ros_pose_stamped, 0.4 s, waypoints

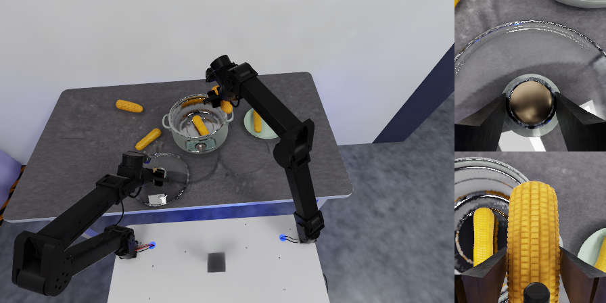R 465 -53 216, 52 19 -83, 34 -94 0, 46. L 259 222 64, 60 -20 -78, -31 -95 1, 46. Camera -199 -40 860, 55 -2 -83, -7 -100 -3
right_pose: {position: {x: 0.4652, y: -0.0535, z: 0.2164}, orientation: {x: -0.943, y: -0.167, z: -0.284, w: 0.050}}
right_gripper: {position: 0.0460}
left_pose: {position: {x: 0.2595, y: 0.2216, z: 0.0636}, orientation: {x: 0.931, y: -0.147, z: 0.330, w: 0.056}}
left_gripper: {position: 0.0456}

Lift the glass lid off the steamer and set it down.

right_pose: {position: {x: 0.4653, y: -0.0535, z: 0.2165}, orientation: {x: -0.943, y: -0.167, z: -0.284, w: 0.050}}
right_gripper: {position: 0.0006}
left_pose: {position: {x: 0.2584, y: 0.2224, z: 0.0604}, orientation: {x: 0.931, y: -0.148, z: 0.329, w: 0.053}}
left_gripper: {position: 0.0651}
